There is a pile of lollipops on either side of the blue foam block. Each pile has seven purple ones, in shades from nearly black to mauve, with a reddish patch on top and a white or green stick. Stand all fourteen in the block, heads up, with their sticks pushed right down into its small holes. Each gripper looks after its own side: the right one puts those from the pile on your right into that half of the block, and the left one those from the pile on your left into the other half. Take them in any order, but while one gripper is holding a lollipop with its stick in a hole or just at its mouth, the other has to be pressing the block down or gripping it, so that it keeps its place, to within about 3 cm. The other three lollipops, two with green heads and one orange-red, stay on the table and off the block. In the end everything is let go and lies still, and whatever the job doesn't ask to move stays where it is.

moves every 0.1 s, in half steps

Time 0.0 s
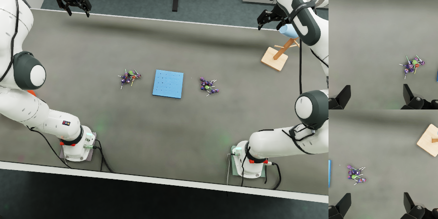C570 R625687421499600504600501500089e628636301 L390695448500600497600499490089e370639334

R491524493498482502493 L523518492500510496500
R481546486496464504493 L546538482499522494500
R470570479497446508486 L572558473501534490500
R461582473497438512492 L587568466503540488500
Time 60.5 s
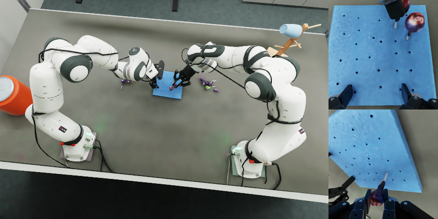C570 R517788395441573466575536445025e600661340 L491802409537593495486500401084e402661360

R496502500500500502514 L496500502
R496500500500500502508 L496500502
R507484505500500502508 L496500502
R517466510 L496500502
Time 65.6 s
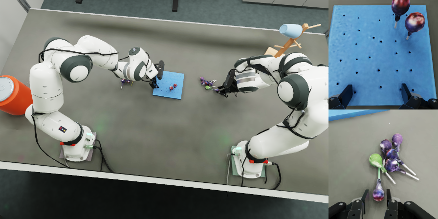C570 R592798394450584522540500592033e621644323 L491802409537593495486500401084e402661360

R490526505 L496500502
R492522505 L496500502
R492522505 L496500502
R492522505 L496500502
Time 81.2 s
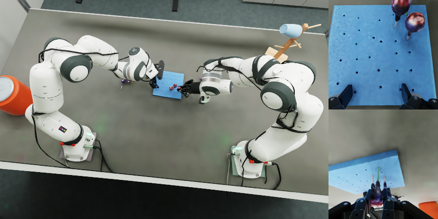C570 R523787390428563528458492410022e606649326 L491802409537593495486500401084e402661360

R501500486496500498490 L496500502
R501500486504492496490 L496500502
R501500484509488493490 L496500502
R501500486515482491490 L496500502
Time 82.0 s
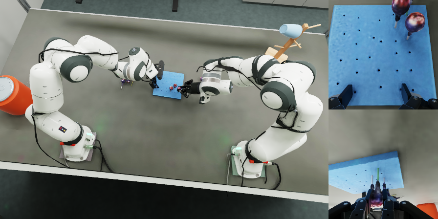C570 R523787390428564527460494409022e605649326 L491802409537593495486500401085e402661360

R505496487492506501490 L496500502
R503496488502496496490 L496500502
R503496486509490493490 L496500502
R503496486513484493490 L496500502
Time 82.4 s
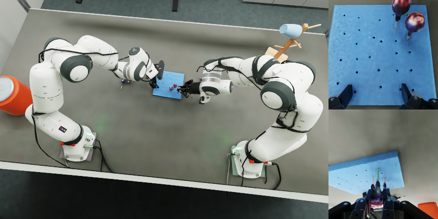C570 R523787390428563527460494409022e606649326 L491802409537593495486500401085e402661360

R505496486511488493490 L496500502
R505496487507490493490 L496500502
R505496489504494496490 L496500502
R505494489504496496490 L496500502
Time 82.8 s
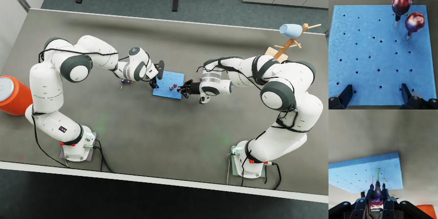C570 R523787390428564527463497407022e605649327 L491802409537593495486500401085e402661360

R505494489502496496490 L496500502
R505494489502496496490 L496500502
R505494489 L496500502
R505494489 L496500502
R505494489 L496500502
R505494489 L496500502
R501500492504496496490 L496500502
R497504494504496496490 L496500502
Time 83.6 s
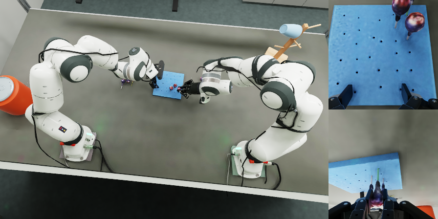C570 R523787390428564527464498407022e605649327 L491802409537593495486500401085e402661360

R498504496 L496500502
R498508496 L496500502
R498512496 L496500502
R498516496 L496500502
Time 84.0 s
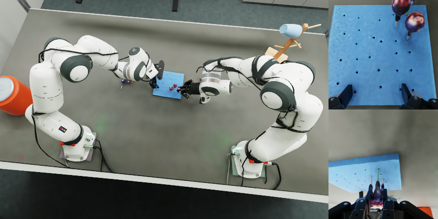C570 R523787389428564527465500406022e605649326 L491802409537593495486500401085e402661360

R498520498 L496500502
R498520498 L496500502
R498520498 L496500502
R498520498 L496500502
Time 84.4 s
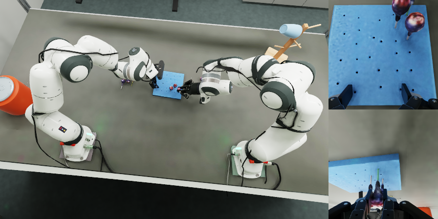C570 R523788389428564527466501406022e605649327 L491802409537593495486500401084e402661360

R498520498 L496500502
R498518498 L496500502
R498514498 L496500502
R498506500 L496500502
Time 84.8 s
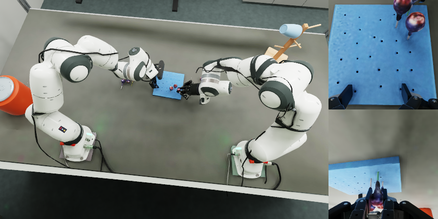C570 R522789389428564527465500406022e605650328 L491802409537593495486500401085e402661360

R498506500 L496500502
R498504500 L496500502
R498502500500500500514 L496500502
R498498500500500500508 L496500502
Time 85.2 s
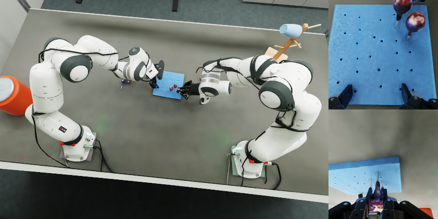C570 R523789389428564527465500406025e605650327 L491802409537593495486500401084e402661360

R512484495500500500508 L496500502
R525466492 L496500502
R544442494498500496500 L496500502
R560420496493500493500 L496500502
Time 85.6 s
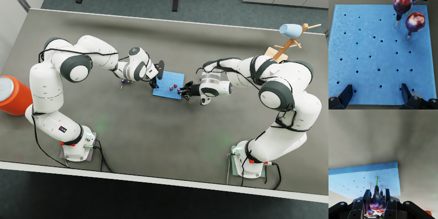C570 R525790388430567525465499406030e605649327 L491802409537593495486500401084e402661360

R565414508487502485500 L496500502
R560416519482504480500 L496500502
R550430521480504476500 L496500502
R542446522479504474500 L496500502
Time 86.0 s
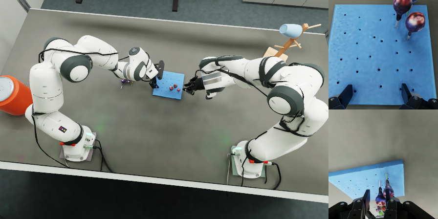C570 R533783391439577518464494407030e609645321 L491802409537593495486500401084e402661360

R538462521479506474505 L496500502
R538470521479506474505 L496500502
R540474520479506474506 L496500502
R544472524479508472500 L496500502
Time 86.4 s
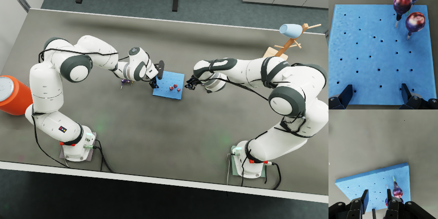C570 R537782396452587511461490408035e609644320 L491802409537593495486500401084e402661360

R549472528473508468500 L496500502
R549470532471508465500 L496500502
R552472545463510453500 L496500502
R558478557461512443500 L496500502
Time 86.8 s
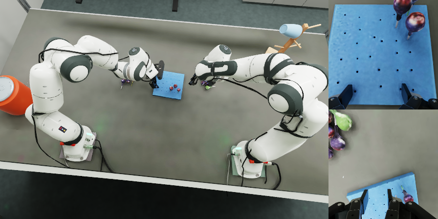C570 R545780400471596497457484411036e610645322 L491802409537593495486500401084e402661360

R560492567460514437500 L496500502
R559506577460514435500 L496500502
R555522577464514437500 L496500502
R554530579466514437500 L496500502
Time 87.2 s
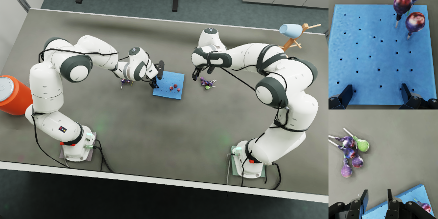C570 R553780407499597478448480417036e604653331 L491802409537593495486500401084e402661360

R553530577470512439500 L496500502
R553524575474512440500 L496500502
R553520571478510442500e423640581 L496500502
R552516567481510446500e428650571 L496500502
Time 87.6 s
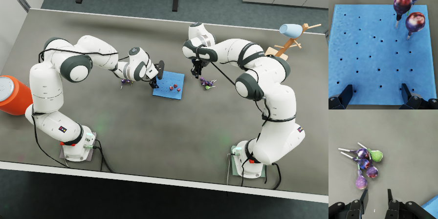C570 R559787414521590462440482422036e594670344 L491802409537593495486500401084e402661360

R549520552488508455500 L496500502
R539524534493506465500 L496500502
R530512523498506476500 L496500502
R528490517502504484500 L496500502
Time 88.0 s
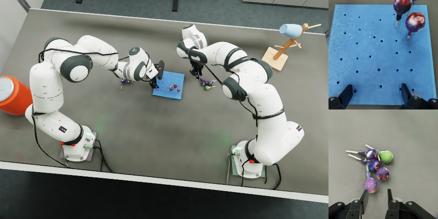C570 R562795417532584457437485423036e588684350 L491802409537593495486500401084e402661360

R526470518503504488500 L496500502
R526458516505504487500 L496500502
R525458514505504487500 L496500502
R525462512503504488500 L496500502
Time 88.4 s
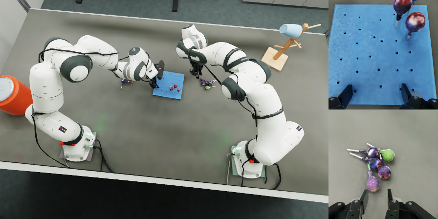C570 R562795418533584457437485423036e587686351 L491802409537593495486500401084e402661360

R527464510503504488500 L496500502
R527464510503504488500 L496500502
R525464510503504488500 L496500502
R525464510503504488500 L496500502
R529480505510514483500 L496500502
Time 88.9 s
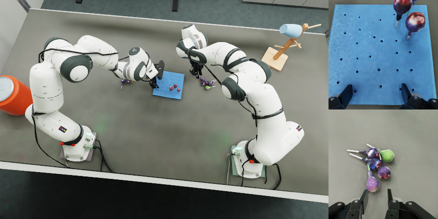C570 R562795418533584457437485424036e587686351 L491802409537593495486500401084e402661360

R532494501518524476500 L496500502
R536508497520524476500 L496500502
R537514492516518478500e473484472 L496500502
R537506492510512483500e471486471 L496500502
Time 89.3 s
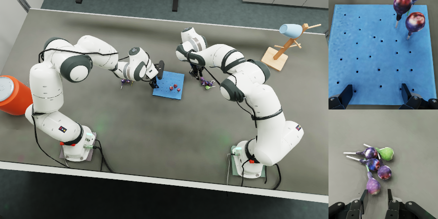C570 R564799417535584459430495429036e585686349 L491802409537593495486500401084e402661360

R531500493509510489500 L496500502
R526498496505508493500 L496500502
R524496496504506496500 L496500502
R526496496502506498500e484492483 L496500502
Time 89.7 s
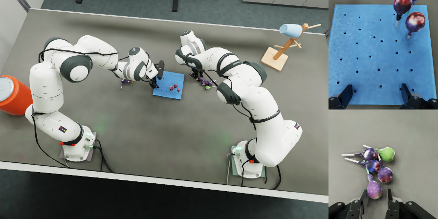C570 R565802416537584461429498429036e582686347 L491802409537593495486500401084e402661360

R524496498502506498500e480496480 L496500502
R524496498502506496500 L496500502
R522500498504504496500 L496500502
R522504496 L496500502
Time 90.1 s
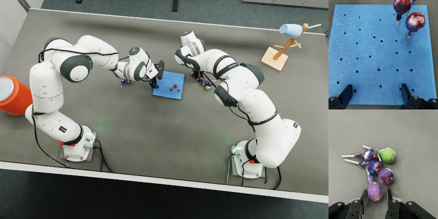C570 R566802416538584461429499429036e579686345 L491802409537593495486500401084e402661360

R522504496e487498489 L496500502
R522504496e489500491 L496500502
R522504496 L496500502
R522504496 L496500502
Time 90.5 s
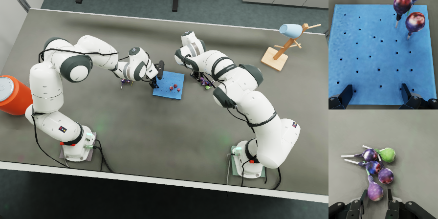C570 R566802416537584462429500430036e577686343 L491802409537593495486500401084e402661360

R522504496 L496500502
R522504496 L496500502
R522504496 L496500502
R522504496 L496500502
R522498496 L496500502
R522492496 L496500502
R526492496 L496500502
R530492495e489498489 L496500502
R534492497e487498485 L496500502
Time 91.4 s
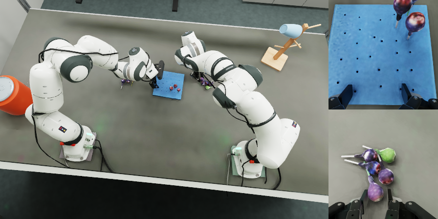C570 R566802416537585461429499430036e577687343 L491802409537593495486500401084e402661360

R536492497 L496500502
R530494497 L496500502
R524496496 L496500502
R522496498 L496500502
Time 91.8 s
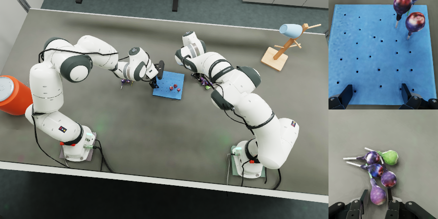C570 R568802416538584462429500429036e575687341 L491802409537593495486500401084e402661360

R522496498e493502495 L496500502
R522496498e493502495 L496500502
R522496498 L496500502
R522496496 L496500502
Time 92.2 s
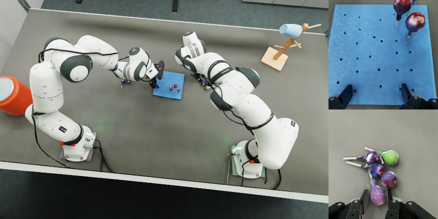C570 R568802416537585462429500430036e574687340 L491802409537593495486500401084e402661360

R522496496 L496500502
R520496496 L496500502
R518496496 L496500502
R516496497 L496500502
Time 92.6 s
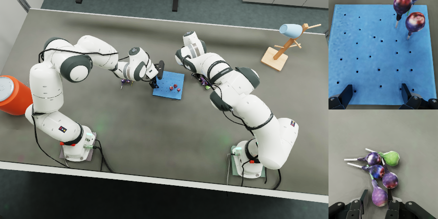C570 R569802416538584462429500430036e574688340 L491802409537593495486500401084e402661360

R514496497 L496500502
R514496497498504498463 L496500502
R514496497498504498463 L496500502
R514496497498504498464 L496500502
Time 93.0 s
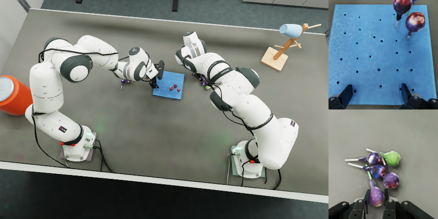C570 R569802416538584462429500430026e574688340 L491802409537593495486500401084e402661360

R512496495498504498474 L496500502
R512496495498504498474 L496500502
R512496495498504498474 L496500502
R512496495 L496500502
R512496495 L496500502
R510496495 L496500502
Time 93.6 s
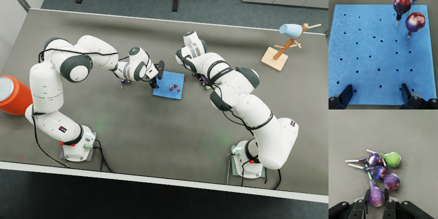C570 R569802416538584462428500430026e574688340 L491802409537593495486500401084e402661360

R508496495 L496500502
R508496495 L496500502
R508496495 L496500502
R506496495 L496500502
R504496498 L496500502
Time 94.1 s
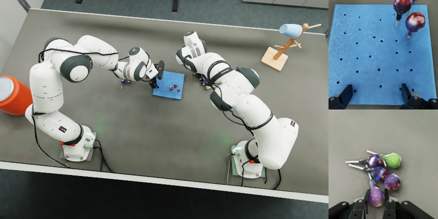C570 R570802416538584461428500431026e574688340 L491802409537593495486500401084e402661360

R504496498 L496500502
R504496498 L496500502
R502496498 L496500502
R502496498 L496500502
R488492505 L496500502
R473488511 L496500502
R457482518 L496500502
R444476527 L496500502
R439458534e496542516 L496500502
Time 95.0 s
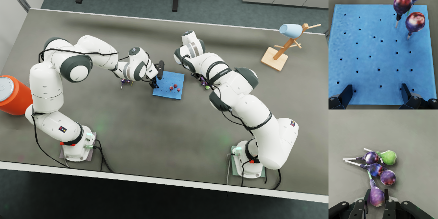C570 R566801416538584460428499430026e573690341 L491802409537593495486500401084e402661360

R441444536e498540516 L496500502
R441422530498494516490 L496500502
R438406520493486531490 L496500502
R426402505487476555490 L496500502
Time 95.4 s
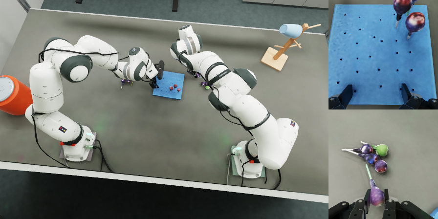C570 R557794419532586460432492428026e574691342 L491802409537593495486500401084e402661360

R419398492483470572490 L496500502
R416402484482468584490 L496500502
R415406474482466590490 L496500502
R415420470487466594490 L496500502
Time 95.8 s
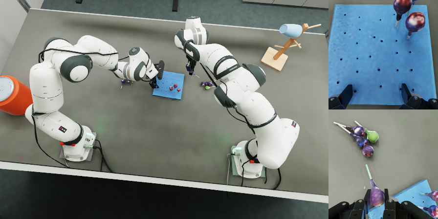C570 R545784418505589455455461420026e579683343 L491802409537593495486500401084e402661360

R413430470493466593490 L496500502
R413442468499466593490 L496500502
R413448468503468592490 L496500502
R410456466507468594490 L496500502
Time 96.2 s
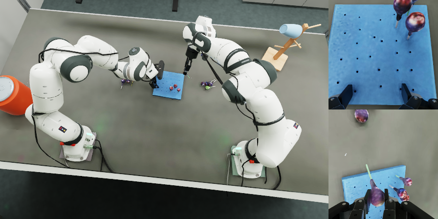C570 R532779414472582450492447416026e586676344 L491802409537593495486500401084e402661360

R413460468511470593490 L496500502
R412468466515474591490 L496500502
R410476464518476587490 L496500502
R426490465514484563490 L496500502
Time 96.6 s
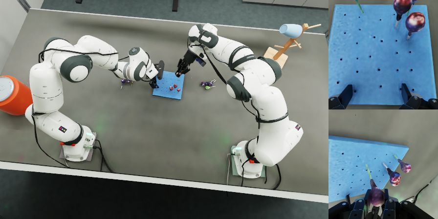C570 R519779410445566449527456414026e590675346 L491802409537593495486500401084e402661360

R441502467511490537490 L496500502
R460502478506496520490 L496500502
R469502487505498510490 L496500502
R480494496503500506490 L496500502
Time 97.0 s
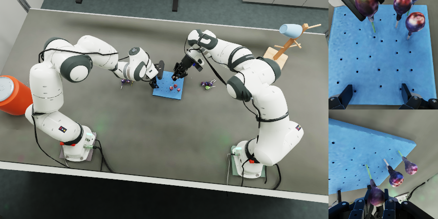C570 R514783406440561448534461414026e590675346 L491802409537593495486500401084e402661360

R486488501 L496500502
R488482503 L496500502
R488480503 L496500502
R488480503 L496500502
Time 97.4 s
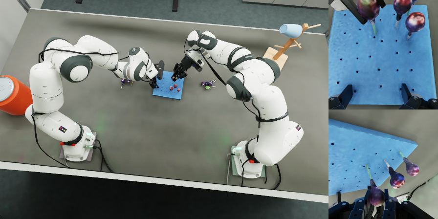C570 R514783405440561448534461414026e590676346 L491802409537593495486500401084e402661360

R490480503 L496500502
R492480503 L496500502
R496482502 L496500502
R502488502 L496500502
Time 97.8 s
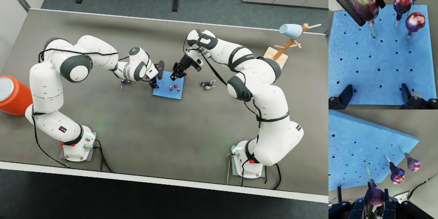C570 R512781406439561449535463414026e590675346 L491802409537593495486500401084e402661360

R504494500 L496500502
R504498500 L496500502
R504498498 L496500502
R502500498 L496500502
R502500496 L496500502
R502500496 L496500502
R504500498 L496500502
R504502500 L496500502
R504504500 L496500502
R504504500 L496500502
R504506500 L496500502
R502508498 L496500502
R502508498 L496500502
R502510498 L496500502
R502512498 L496500502
R504512500 L496500502
R504514500 L496500502
R504516500 L496500502
R502516498 L496500502
R502518498 L496500502
R502518498 L496500502
R502518500 L496500502
R502520500 L496500502
